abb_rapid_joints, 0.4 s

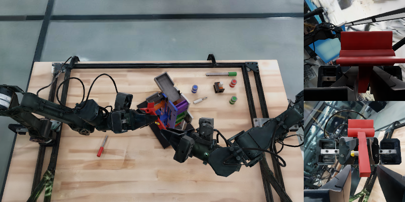R joints 32 91 79 -7 61 72, -89 -26 371, 51 85 -14, 42 -39 -82, 30. L joints -7 89 44 66 -2 -63, -49 9 374, -7 -92 38, -42 38 83, 12. Camera -310 11 1041, 43 1 -90, 0 -100 -1
T_ROB_R: MoveAbsJ [31.7,90.7,79.0,-6.8,60.9,71.8], vmax, fine, tool0;
T_ROB_R: g_MoveTo 30.2;
T_ROB_L: MoveAbsJ [-6.9,88.6,44.1,66.3,-2.1,-62.7], vmax, fine, tool0;
T_ROB_L: g_MoveTo 11.7;

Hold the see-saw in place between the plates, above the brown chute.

T_ROB_R: MoveAbsJ [30.4,91.3,78.6,-4.3,59.7,70.5], vmax, fine, tool0;
T_ROB_R: g_MoveTo 29.9;
T_ROB_L: g_MoveTo 0.0;
